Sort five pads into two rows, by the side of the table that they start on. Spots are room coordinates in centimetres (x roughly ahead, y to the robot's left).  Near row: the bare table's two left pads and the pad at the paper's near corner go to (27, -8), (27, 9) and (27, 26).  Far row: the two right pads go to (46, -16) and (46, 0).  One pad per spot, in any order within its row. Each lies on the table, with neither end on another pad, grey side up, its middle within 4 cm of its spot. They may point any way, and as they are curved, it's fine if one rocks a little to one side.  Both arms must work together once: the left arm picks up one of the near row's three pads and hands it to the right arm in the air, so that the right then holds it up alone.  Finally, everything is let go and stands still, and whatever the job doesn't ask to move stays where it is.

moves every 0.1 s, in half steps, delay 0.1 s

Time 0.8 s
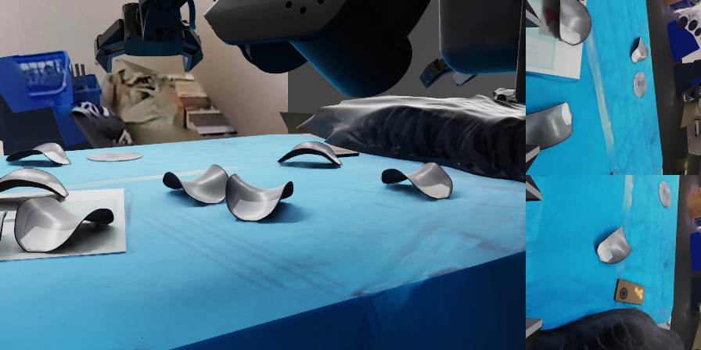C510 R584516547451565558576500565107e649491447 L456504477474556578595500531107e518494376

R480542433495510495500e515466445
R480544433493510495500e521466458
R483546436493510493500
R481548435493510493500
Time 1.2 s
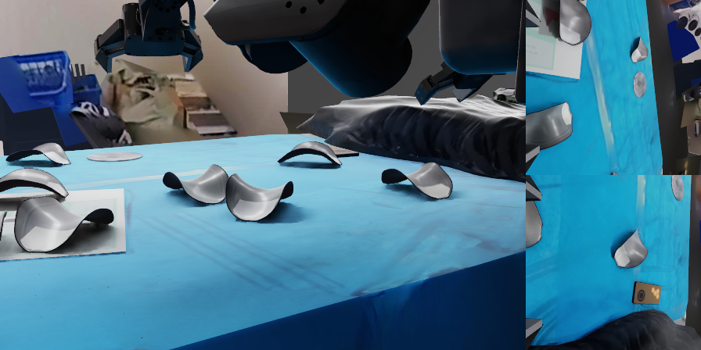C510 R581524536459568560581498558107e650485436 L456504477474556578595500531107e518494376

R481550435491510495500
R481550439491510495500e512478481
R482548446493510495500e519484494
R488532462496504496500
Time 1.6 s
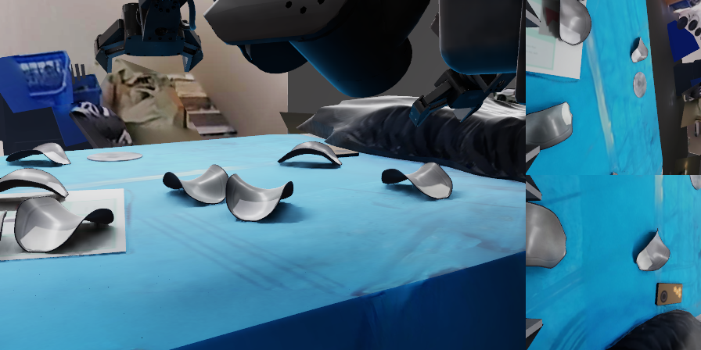C510 R578533525466573560586497551107e650481431 L456504477474556578595500531107e518494376

R490528469496504498500
R491526475498506498500
R491528475496504498500e516502514
R492522479496504498500e525506525
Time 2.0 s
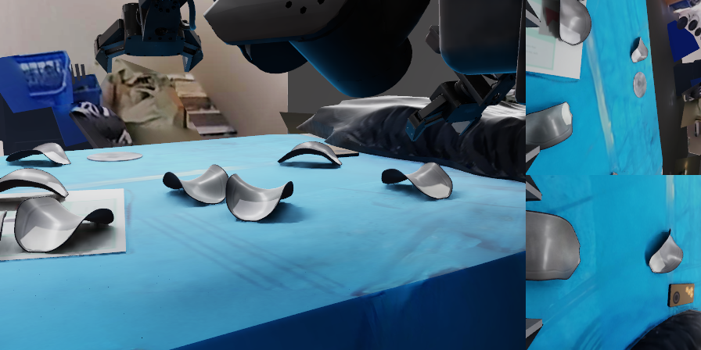C510 R576538519470574560588498548107e651480430 L456504477474556578595500531107e518494376

R495516489
R493508491
R497508494498502498500
R497508494e521508529
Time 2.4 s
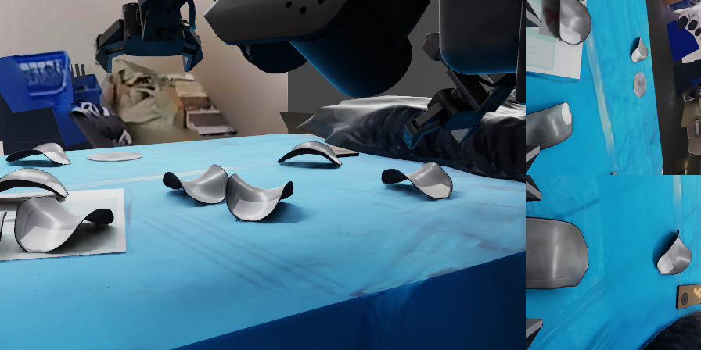C510 R576540518472575560588496547107e654481433 L456504477474556578595500531107e518494376

R495510491e528508536
R496510496
R495510493500500498500
R497508494
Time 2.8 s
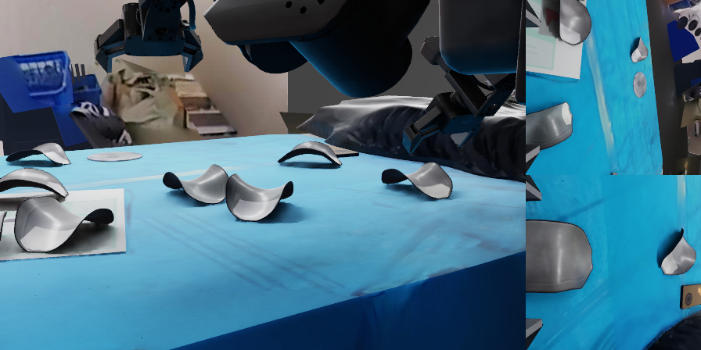C510 R575542516473576560589496546107e657482437 L456504477474556578595500531107e518494376

R498504496e515506524
Re517506524
hold
hold
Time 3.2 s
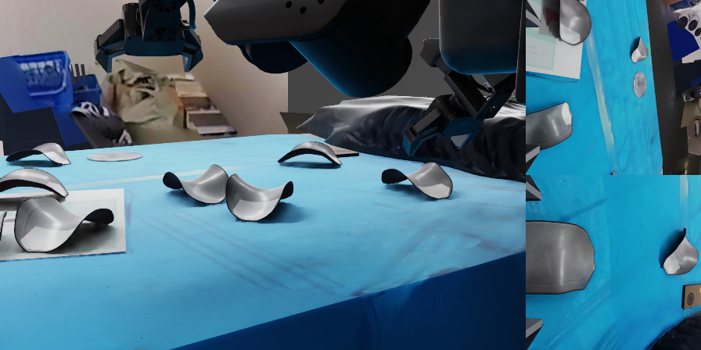C510 R575542516473576560589495546107e658482439 L456504477474556578595500531107e518494376

hold
R496510504
R493520505498502502500
R490534513
R487546523e501526546
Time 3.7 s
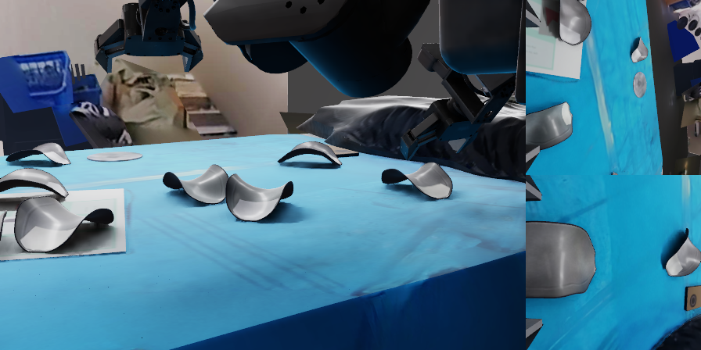C510 R574546517473576559589497545107e657484442 L456504477474556578595500531107e518494376

R486546531e503530559
R486542535
R489530527
R492522519
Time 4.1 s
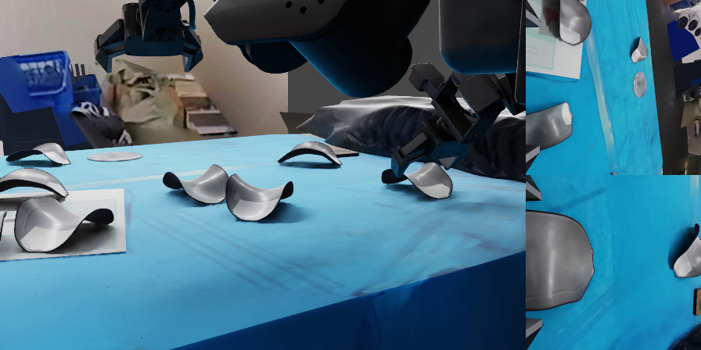C510 R571555522473576559589496545107e657488449 L456504477474556578595500531107e518494376

R495510509500500500494e505508525
R500502504500500500494e510502521
R500500502500498500487
R500500500500500500487
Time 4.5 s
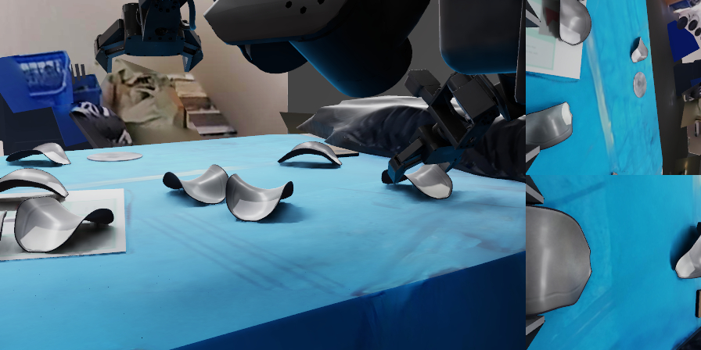C510 R571556523473576559589497545100e657490452 L456504477474556578595500531107e518494376

R500500502500500500487
R500500500500500500487
R500500500500500500494
R500500500500500500494
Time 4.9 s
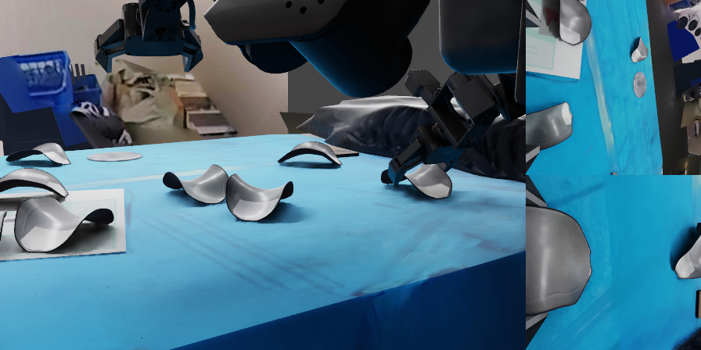C510 R571556523473576559589497545094e657490452 L456504477474556578595500531107e518494376

R500478500500500500494
R500454500500500500504
R500440504
R502442504
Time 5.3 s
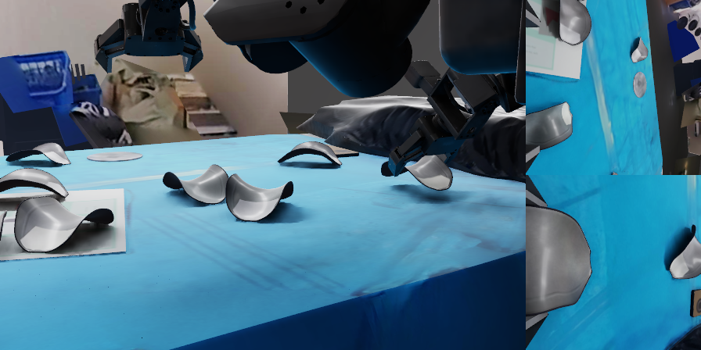C510 R570549523473576559589496546094e657489452 L456504477474556578595500531107e518494376

R502464502e511498511
R500486502e511498513
hold
hold
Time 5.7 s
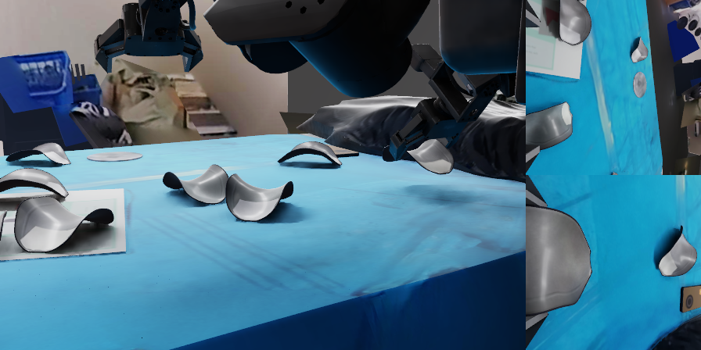C510 R571545523473576559589497545094e658489453 L456504477474556578595500531107e518494376

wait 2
R501498510
R502498520500498500500
R503496545502494500500
R503494561502492498500
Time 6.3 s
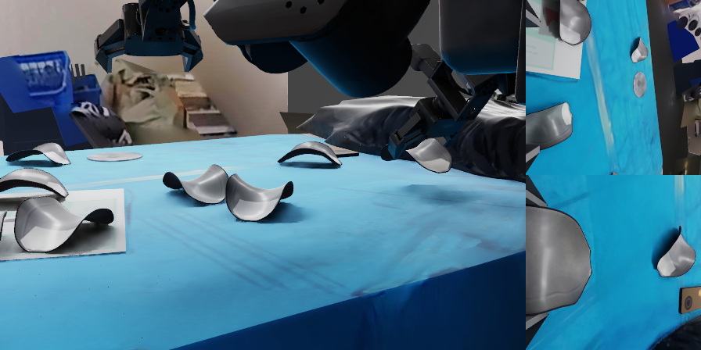C510 R570545527471576558588498548094e658490457 L456504477474556578595500531107e518494376

R503492575502494498500
R502492581502494500500e496514566
R504494583502494500500e498512568
R504496581504492498500
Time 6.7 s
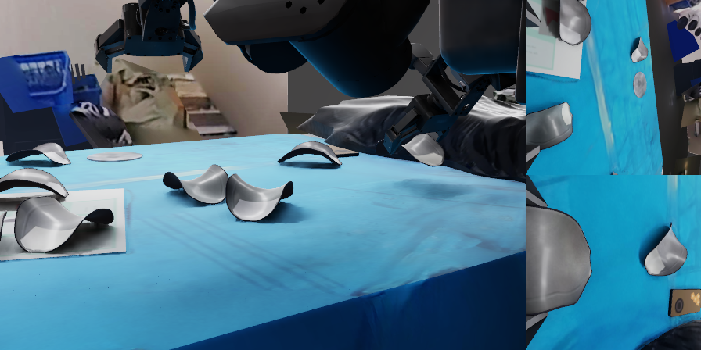C510 R570544541468576556585497552094e657493467 L456504477474556578595500531107e518494376

R503500579502492498500
R503504579502492498500
R502506581502494500500
R503510577502494500500
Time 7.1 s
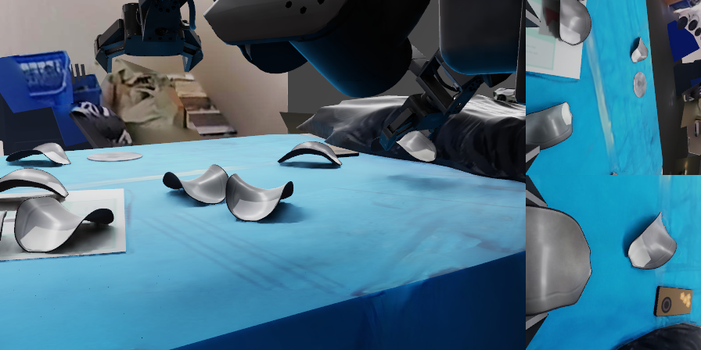C510 R570545555465576555582497557094e656494479 L456504477474556578595500531107e518494376

R504516571502494498500
R503518561502494498500
R501516542
R500518530500496500500
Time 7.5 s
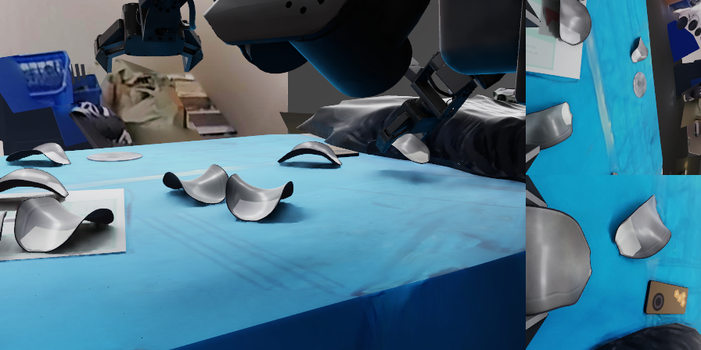C510 R571548567463576554580496560094e655493488 L456504477474556578595500531107e518494376

R499520524
R502520520
R500514514
R501512512500498500500
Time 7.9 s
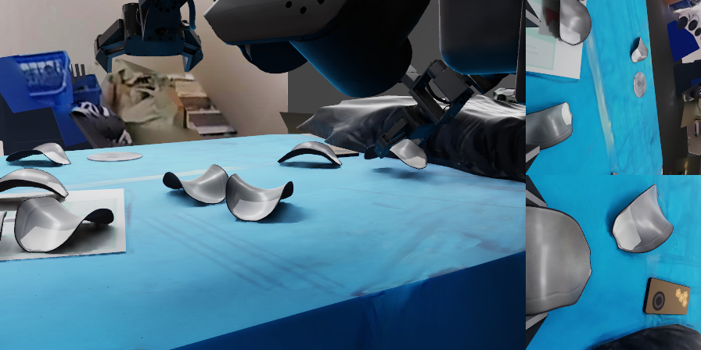C510 R571552571462576553579496561094e655493492 L456504477474556578595500531107e518494376

R501508508
R501508506
R500510504
R499510506
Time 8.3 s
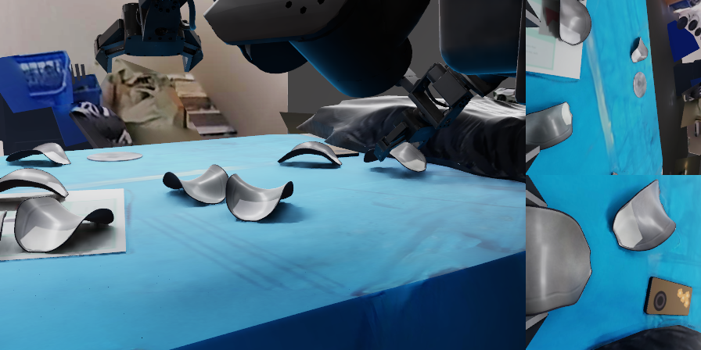C510 R571554572462576553578496562094e654492493 L456504477474556578595500531107e518494376

R499510506
R500508504
R500504502500500500514
R500500500500500500513
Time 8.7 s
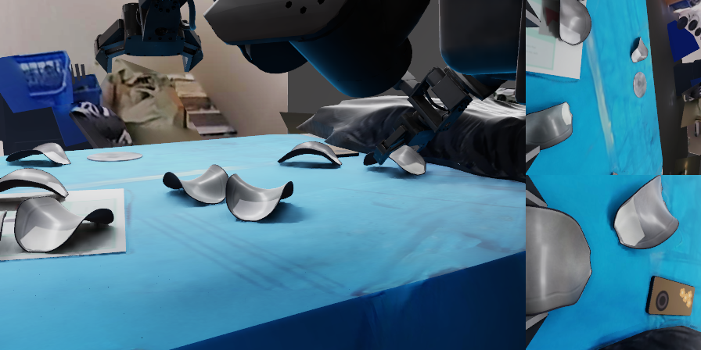C510 R571555573462576553578496562096e654493493 L456504477474556578595500531107e518494376

R498500500500500500511
hold
hold
hold
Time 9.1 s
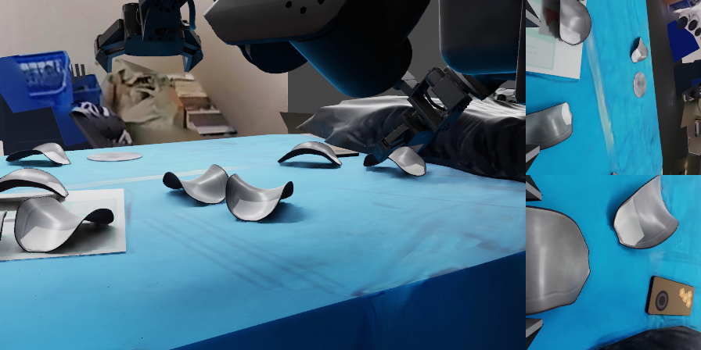C510 R571555573462576553578496562107e654492494 L456504477474556578595500531107e518494376

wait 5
R500486500
R500470500
R487448509502492500500
R478436516502486500500
R462436528502480500500
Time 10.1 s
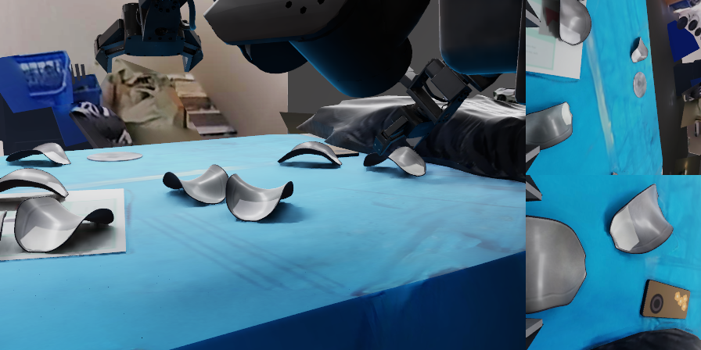C510 R569548573460577550575496566107e653491497 L456504477474556578595500531107e518494376

R454444533502474500500
R444458534502470500500
R441468535502468500500
R439480537502468500500
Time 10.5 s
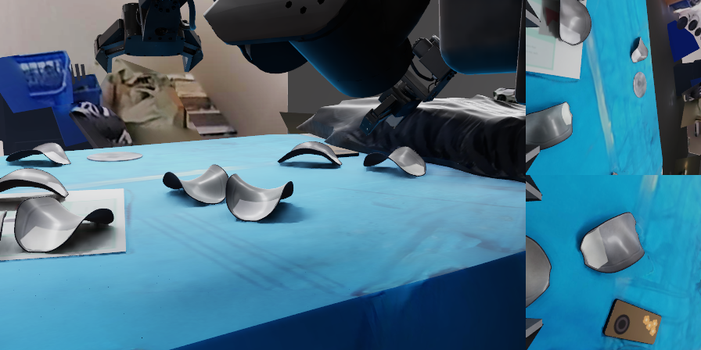C510 R558540579450577541560497580107e650487510 L456504477474556578595500531107e518494376

R439486539502470500500
R437496537500470498500
R443500536502472498500
R463500526502484500500e468488528
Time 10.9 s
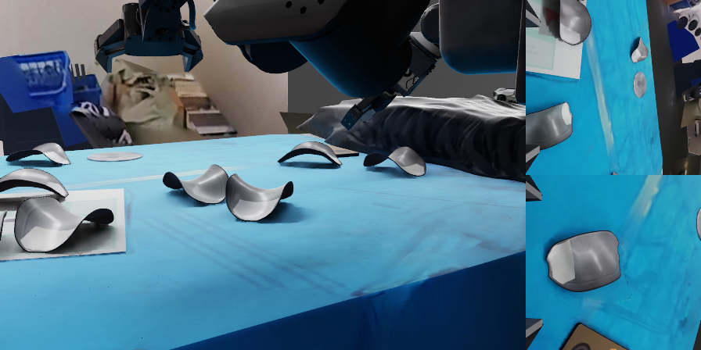C510 R545539585442576529541496591107e643482522 L456504477474556578595500531107e518494376

R474506519500486500500e472494519
R470512515500486500500
R472510517500486500500
R477508511500488500500
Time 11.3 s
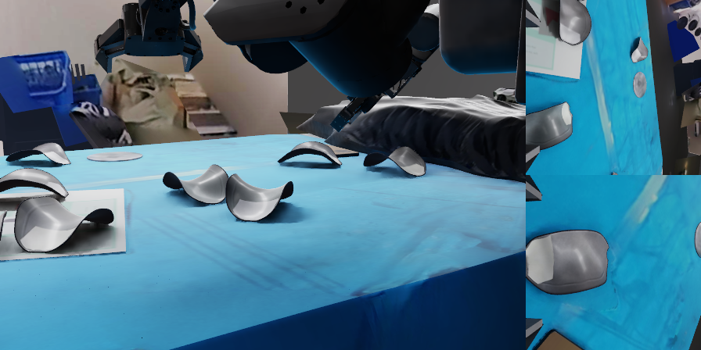C510 R540541588440577523532496595107e637480526 L456504477474556578595500531107e518494376

R482506512502492500500
R485506506500494500500
R489508505500494500500
R489506505500494500500
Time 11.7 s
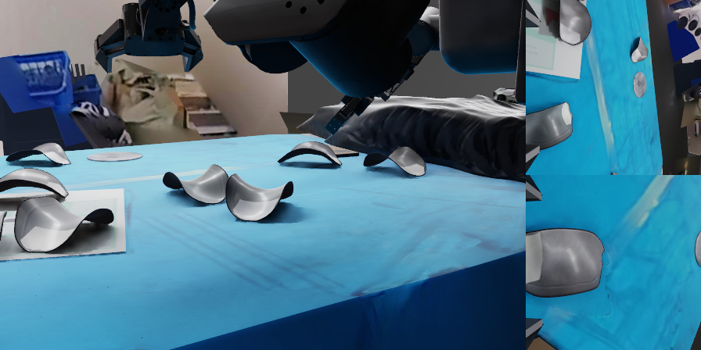C510 R537542590439577521527496596107e634479528 L456504477474556578595500531107e518494376

R492506503
R489504505500496500500
R489506505500494502500
R494504503
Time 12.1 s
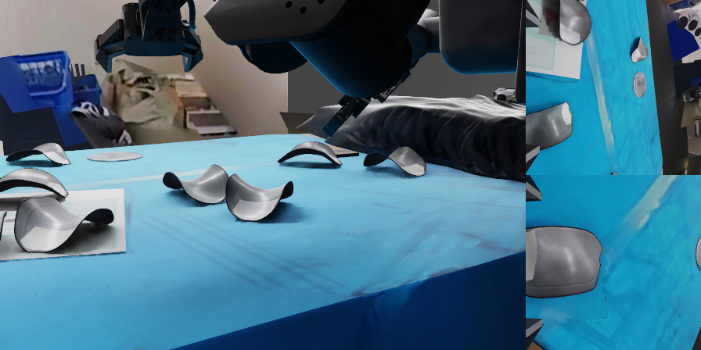C510 R535544591438576518524496597107e632478529 L456504477474556578595500531107e518494376

hold
hold
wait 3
R488512503
R477526507502500498500
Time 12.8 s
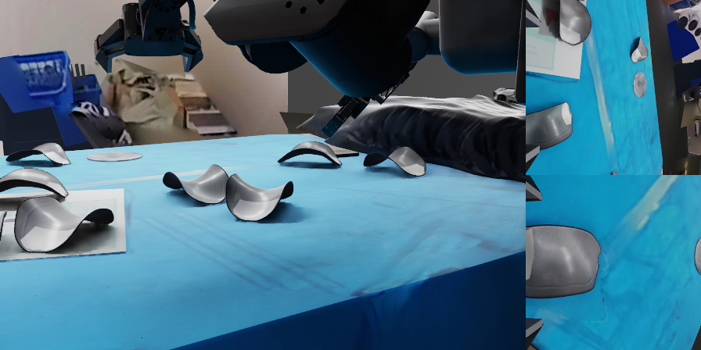C510 R534545592438576518523496597107e629479529 L456504477474556578595500531107e518494376

R465542508
R458550511
R465544510
R475534509
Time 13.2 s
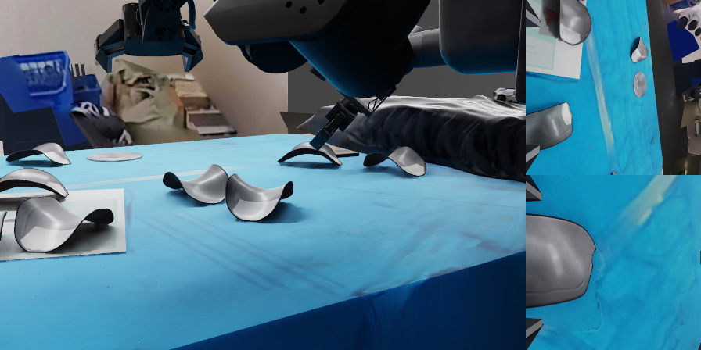C510 R527554594438576519523495597107e620480529 L456504477474556578595500531107e518494376

R489518507500500500494
R496506502500500500494
R502500500500500500487
R500500500500500500487
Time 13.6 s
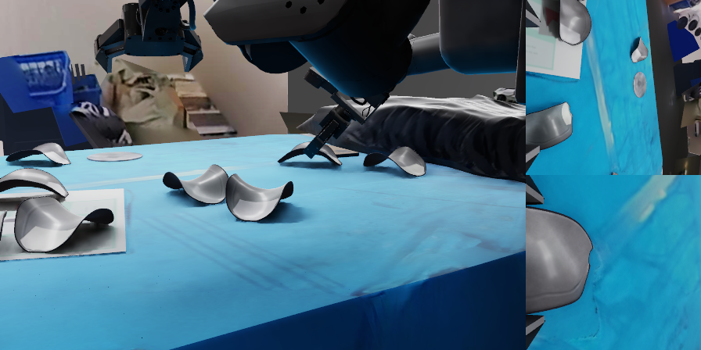C510 R525556594438576519523495597100e616480529 L456504477474556578595500531107e518494376

R500500500500500500487
R500500500500502500487
R502500500500502500487
R500500500500500500494
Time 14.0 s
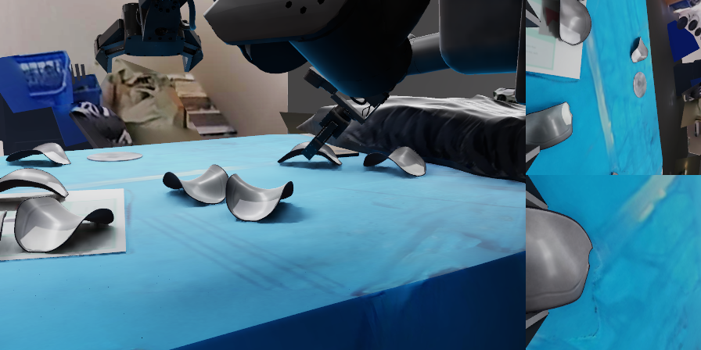C510 R525556594438576519523495597093e616480529 L456504477474556578595500531107e518494376

R500500500498500500494
R502478500498500500494
R500456500500500500504
R500440502
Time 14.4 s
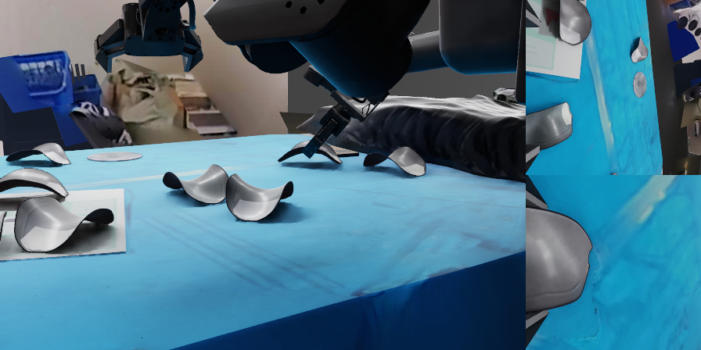C510 R525553594439577518523496597093e617479529 L456504477474556578595500531107e518494376

R500440502
R502464504
R502484504
R502498502
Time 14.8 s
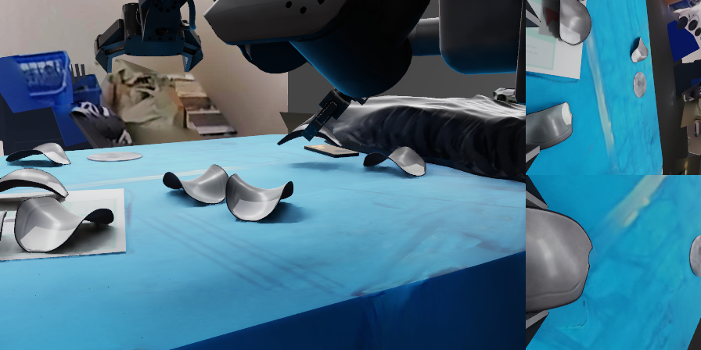C510 R525545594438577518523495597093e620478531 L456504477474556578595500531107e518494376

hold
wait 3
R506498487 L495506491498502500500
R509496473500504500500 L490510485498506502500
R516496450500506500500 L480522467494512503500
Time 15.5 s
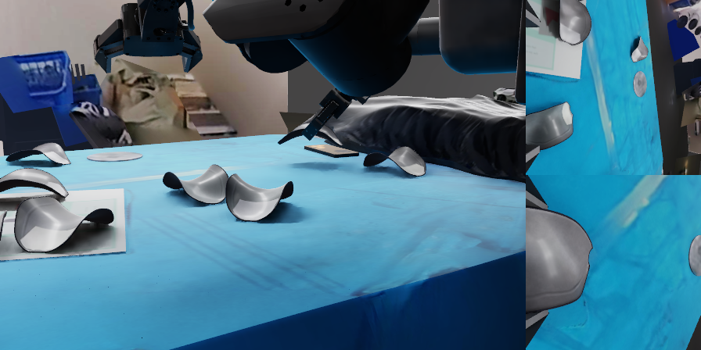C510 R526544592439577520524495597093e623479530 L455504476476556579596500529107e518492373

R518494434 L473534453491516505500
R521498426498504500500 L467542442489516507500
R521498428498506500500 L467546440487516505500
R521502426500506500500 L467546442487518505500
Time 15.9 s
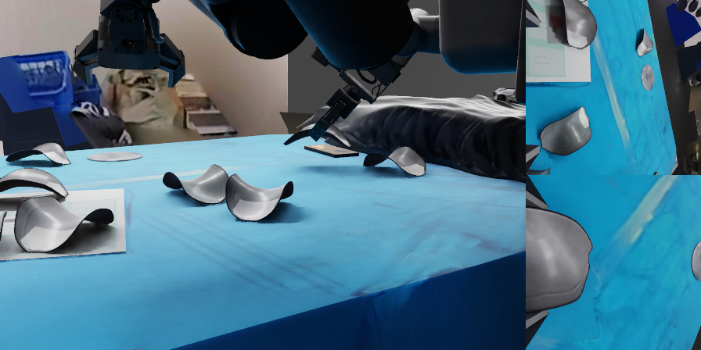C510 R529543581440577522528495596093e630483525 L450510468482559579598505518107e516486366

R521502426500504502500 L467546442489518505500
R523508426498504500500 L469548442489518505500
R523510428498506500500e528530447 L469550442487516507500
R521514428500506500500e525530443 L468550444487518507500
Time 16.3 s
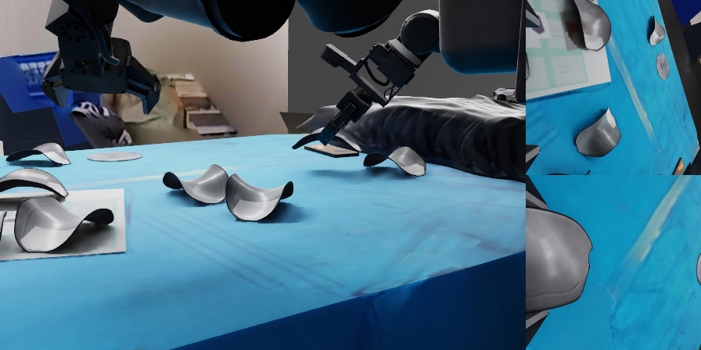C510 R534544565441577525533495594093e638488516 L444520456491565576599511503107e511479359

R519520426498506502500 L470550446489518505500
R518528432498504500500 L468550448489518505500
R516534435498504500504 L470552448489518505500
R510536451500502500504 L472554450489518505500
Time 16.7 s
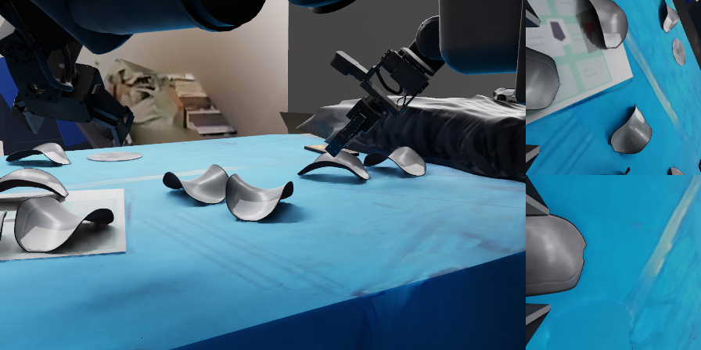C510 R537549553442577527537495593086e642492507 L438529447499569572598515488107e506475357

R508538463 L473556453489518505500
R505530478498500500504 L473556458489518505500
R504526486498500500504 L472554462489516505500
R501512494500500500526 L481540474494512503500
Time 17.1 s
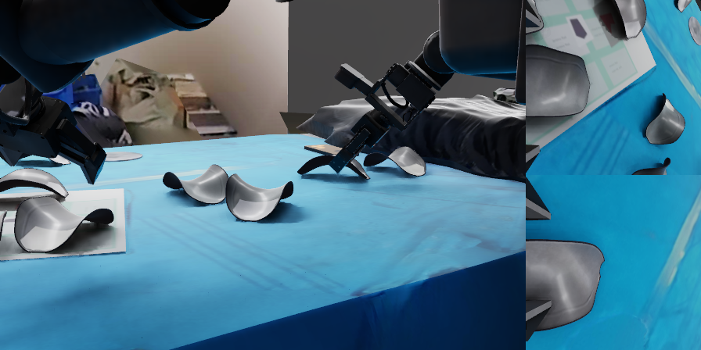C510 R538554549442576527537495593079e644493503 L433540438505574567595517474107e500474358

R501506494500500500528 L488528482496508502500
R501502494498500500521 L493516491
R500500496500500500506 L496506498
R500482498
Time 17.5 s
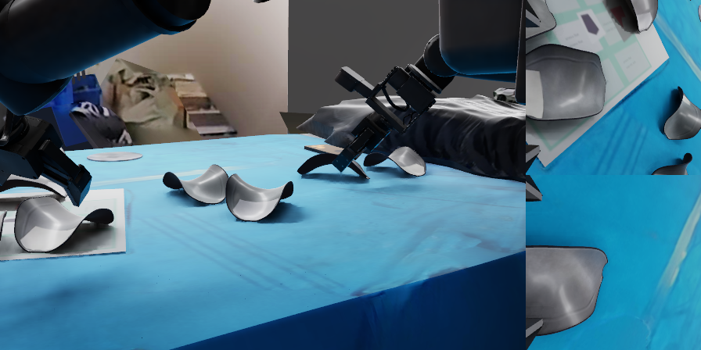C510 R538555548442576527537495593106e644494502 L431543436507575566594517471107e497474360

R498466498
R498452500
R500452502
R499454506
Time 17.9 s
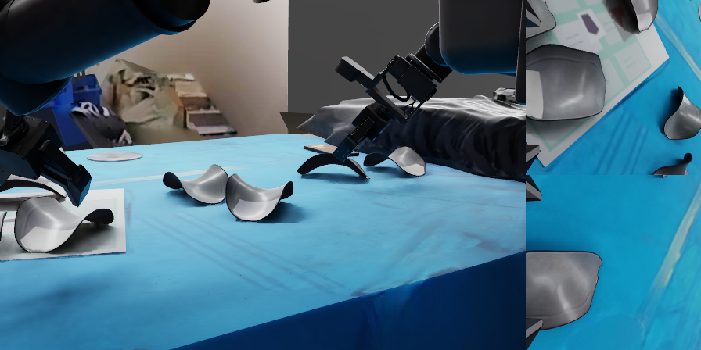C510 R538548547442577527537496593107e644493502 L431543436507575565594517471107e497474360

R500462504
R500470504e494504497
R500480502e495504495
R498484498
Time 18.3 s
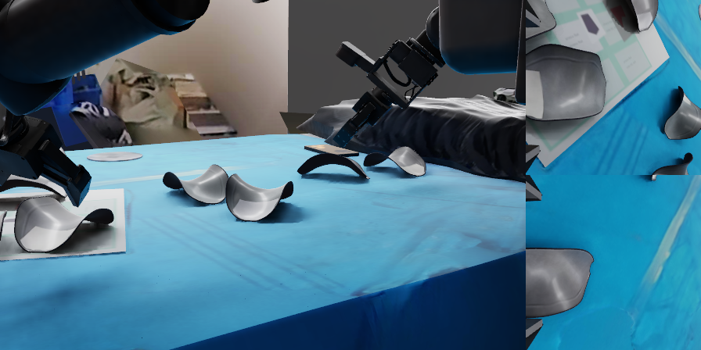C510 R538542548442576528537495593107e644493503 L431544436507575565594517471107e497474360

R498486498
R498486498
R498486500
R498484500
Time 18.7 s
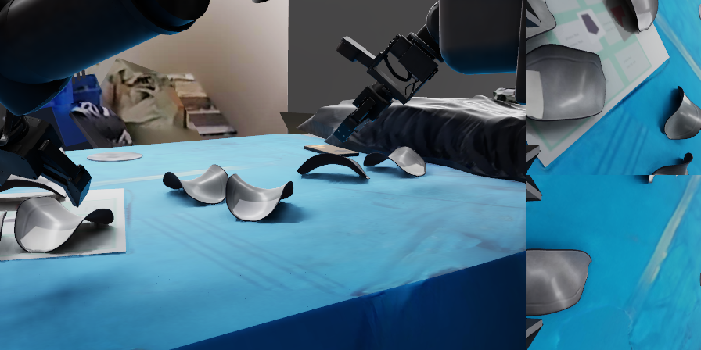C510 R539540548442577527537495593107e644494503 L431544436507575565594517471107e497474360

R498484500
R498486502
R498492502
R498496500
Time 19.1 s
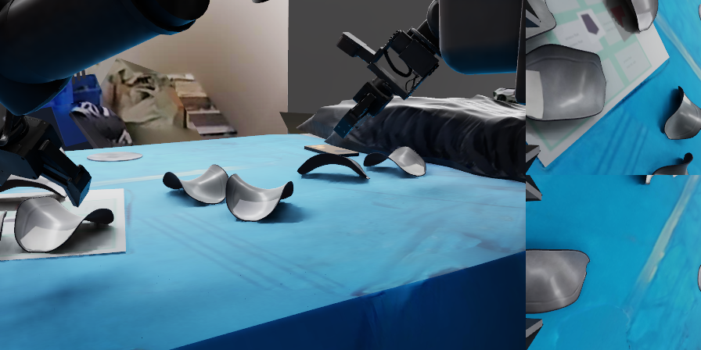C510 R539538548442577527537495593107e643494503 L431544436507575565594517471107e497474360

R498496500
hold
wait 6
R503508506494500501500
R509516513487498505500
